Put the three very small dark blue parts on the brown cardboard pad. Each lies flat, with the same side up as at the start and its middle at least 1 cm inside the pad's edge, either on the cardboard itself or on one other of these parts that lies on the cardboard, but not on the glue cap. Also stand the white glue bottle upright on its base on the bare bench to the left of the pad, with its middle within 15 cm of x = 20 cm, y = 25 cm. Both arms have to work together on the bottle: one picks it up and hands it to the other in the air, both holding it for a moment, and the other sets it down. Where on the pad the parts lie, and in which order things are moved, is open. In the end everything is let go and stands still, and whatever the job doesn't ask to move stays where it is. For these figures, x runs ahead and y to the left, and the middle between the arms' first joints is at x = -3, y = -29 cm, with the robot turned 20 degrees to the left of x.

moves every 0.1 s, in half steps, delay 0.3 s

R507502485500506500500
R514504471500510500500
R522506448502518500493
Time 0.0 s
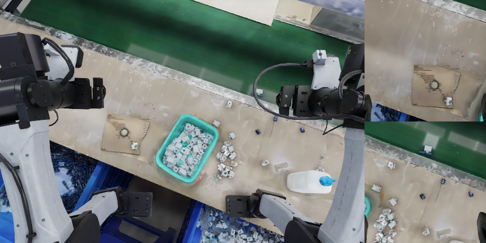C573 R568629306500589545600501499099 L434627312502587548600501496099

R529502431506524498493
R532502425506528498492
R532504425506528500495
R534510427504528500493
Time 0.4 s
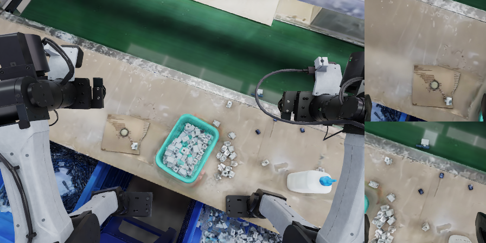C573 R571631300502590544600501493092 L434627312502587548600501496099

R532514427504528500495
R528514427502524498494
R524514430502522500500
R523516434504520500493
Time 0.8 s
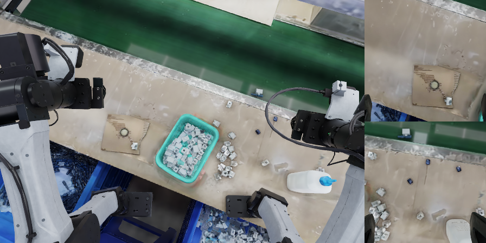C573 R578633287511589544597500475083 L434627312502587548600501496099

R523518436506518500495
R519518436506516500493
R517518438506514500495
R517518442506510498494
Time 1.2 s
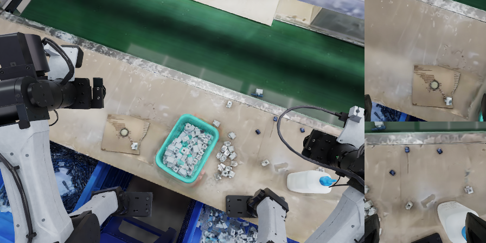C573 R584637274520589541590500457075 L434627312502587548600501496099

R516516451506506498500
R508510471506498498500
R504508480508496495495
R505506482508498495495
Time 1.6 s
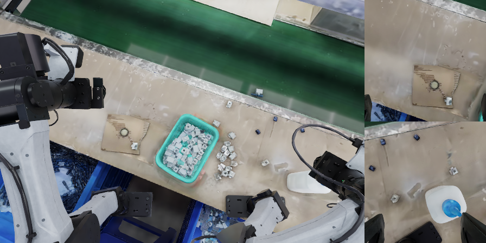C573 R589640261527589537582500442068 L434627312502588548600501496099

R505506482506498496500
R503504488506498496500
R502502494506496498500
R500502496506498498500
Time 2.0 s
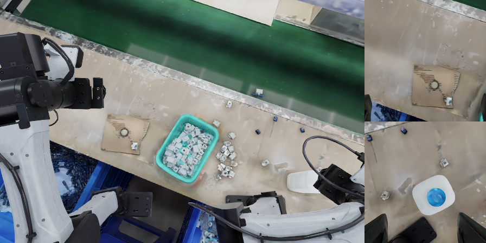C573 R592643256529589537579499439063 L434627312502588548600501496099

R502502496506498498500
R502504496506500498500
R504502494506500498500
R504502496506500498500
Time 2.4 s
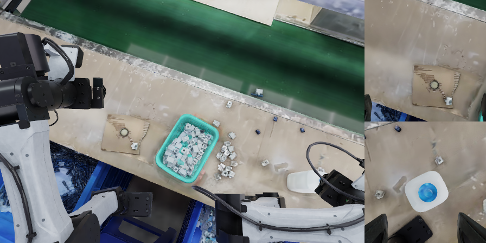C573 R593644253530588536578499438063 L434627312502588548600501496099

R500500502506498500500
R498498506506496500500
R499496508506498500500
R499498508506498500500
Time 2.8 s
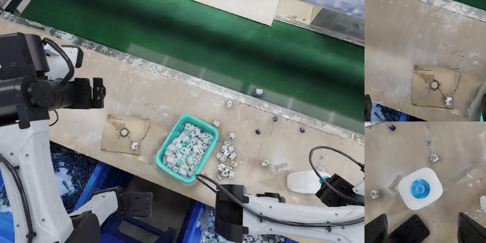C573 R593645251532588535577498436063 L434627312502588548600501496099

R499498508506498502500
R499498508506500502500
R498498506
R500498504
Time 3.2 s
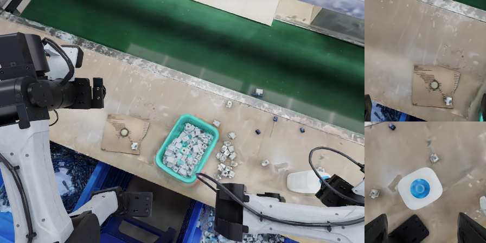C573 R593644251532588536578498437063 L434627312502588548600501496099

hold
hold
hold
hold
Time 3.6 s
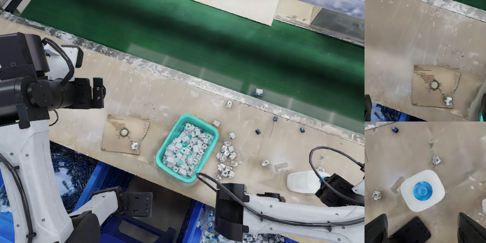C573 R593644252531587538578499437063 L434627312502588548600501496099

R502512504
R507524507
R513542513500500498492
R511546515500500498492
R505536512
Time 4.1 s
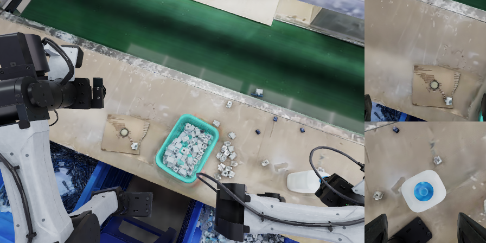C573 R594646253530587539578501437063 L434627312502588548600501496099

R505532508
R508528505496504496500
R508528505496504496500
R506522504496504496500
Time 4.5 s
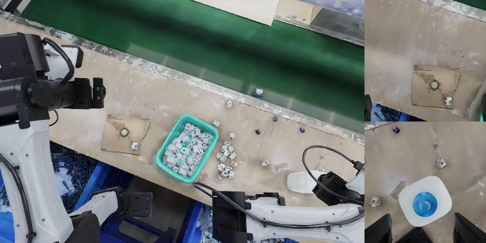C573 R595653255530587540578502438056 L434627312502588548600501496099

R506516502496502498500
R506514500496502496495
R508516501496502496495
R506518502494502496500
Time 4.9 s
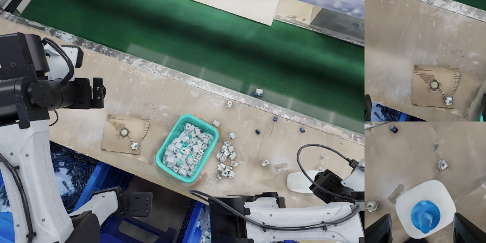C573 R596657257530587540578503437056 L434627312502588548600501496099

R506514502494502496500
R506508498496502496500
R506504496496502494500
R506500496496500494500
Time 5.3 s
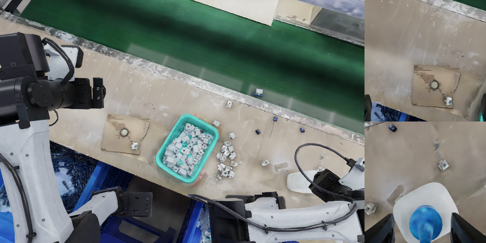C573 R597660258529587540578503437051 L434627312502588548600501496099

R506500496496500494500
R506498496496500494500
R506498496496500494500
R504498498496500494500
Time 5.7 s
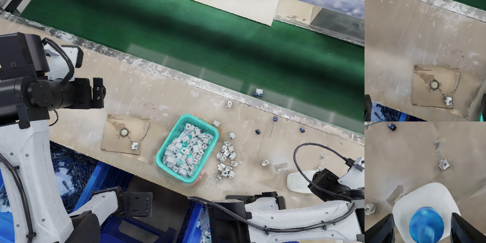C573 R597660258529587540578502437051 L434627312502588548600501496099

hold
hold
hold
hold
hold
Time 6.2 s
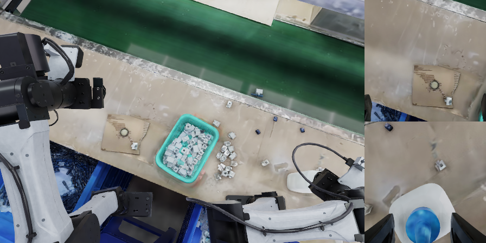C573 R597660257531587538578499437051 L434627312502588548600501496099

R500500500502500500460
R500500500502500500460
R500500500502500500470
R498500502502500500475
